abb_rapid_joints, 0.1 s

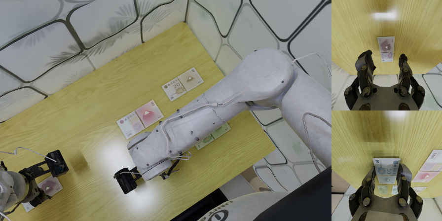R joints -8 -87 -25 -87 -17 2 67, 285 39 24, 1 0 -100, 100 0 1, 60. L joints -16 -37 48 -88 42 -41 -27, 395 371 74, -1 0 -100, -100 0 1, 67. Camera 224 33 912, 20 -12 -97, -53 -85 0
T_ROB_R: MoveAbsJ [-8.3,-86.6,-25.1,-86.9,-16.8,2.4,67.1], vmax, fine, tool0;
T_ROB_R: g_MoveTo 59.7;
T_ROB_L: MoveAbsJ [-16.0,-37.3,47.6,-87.5,41.9,-41.1,-27.3], vmax, fine, tool0;
T_ROB_L: g_MoveTo 67.5;

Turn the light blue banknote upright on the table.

T_ROB_R: MoveAbsJ [-9.2,-87.3,-25.7,-85.6,-17.2,2.4,66.5], vmax, fine, tool0;
T_ROB_R: g_MoveTo 53.8;
T_ROB_L: MoveAbsJ [-16.2,-37.5,47.9,-87.5,41.8,-41.0,-27.1], vmax, fine, tool0;
T_ROB_L: g_MoveTo 68.0;
